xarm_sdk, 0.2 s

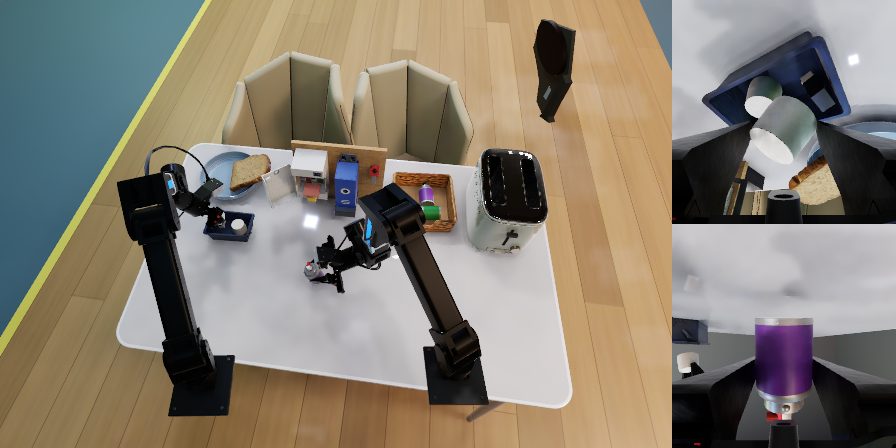R 304 43 65, -10 88 -46, -99 -14 -5, 47. L 491 336 100, 23 -30 -92, 63 77 -10, 55. Camera -191 -28 1101, 54 0 -84, -4 -100 -3
right.set_servo_cartesian([303.8, 43.2, 64.7, -173.6, 62.3, -76.5])
right.set_gripper_position(474)
left.set_servo_cartesian([491.2, 336.5, 100.3, -174.1, 21.6, 142.6])
left.set_gripper_position(553)

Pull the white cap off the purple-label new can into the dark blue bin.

right.set_gripper_position(17)
left.set_servo_cartesian([487.4, 334.4, 93.4, -171.4, 18.0, 152.0])
left.set_gripper_position(557)
